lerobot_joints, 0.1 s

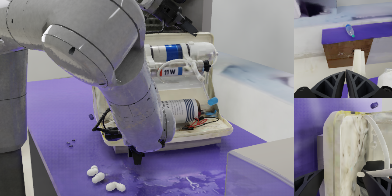R joints 10 -16 -58 -116 -38 -17 -16, 316 -101 60, 23 85 -48, 15 46 88, 49. L joints 141 59 -139 -99 -143 8 37, 611 81 295, 80 -16 -58, -20 -98 0, 11. Camera -54 -954 468, 41 86 -31, 90 -43 1
{"right_j1.pos": 10.3, "right_j2.pos": -15.9, "right_j3.pos": -57.6, "right_j4.pos": -116.5, "right_j5.pos": -38.5, "right_j6.pos": -17.4, "right_j7.pos": -16.0, "right_grip.pos": 55, "left_j1.pos": 141.3, "left_j2.pos": 59.1, "left_j3.pos": -139.4, "left_j4.pos": -99.3, "left_j5.pos": -142.7, "left_j6.pos": 7.5, "left_j7.pos": 36.6, "left_grip.pos": 12}

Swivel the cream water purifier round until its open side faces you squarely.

{"right_j1.pos": 10.1, "right_j2.pos": -15.8, "right_j3.pos": -57.6, "right_j4.pos": -116.9, "right_j5.pos": -38.3, "right_j6.pos": -16.7, "right_j7.pos": -15.7, "right_grip.pos": 51, "left_j1.pos": 141.4, "left_j2.pos": 58.8, "left_j3.pos": -139.3, "left_j4.pos": -99.3, "left_j5.pos": -142.1, "left_j6.pos": 7.7, "left_j7.pos": 35.9, "left_grip.pos": 0}
